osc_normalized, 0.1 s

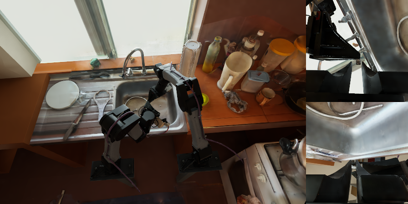R 370 8 221, -17 40 -90, -80 -59 -11, 9. L 344 24 226, 90 -30 -32, -17 43 -89, 20. Camera -162 12 1085, 52 -2 -86, -8 -100 -2

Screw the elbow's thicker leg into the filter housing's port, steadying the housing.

[0.002, 0.003, 0.006, -0.004, -0.006, -0.002, 1.00, 0.005, -0.001, -0.010, 0.004, 0.006, 0.009, 0.53]
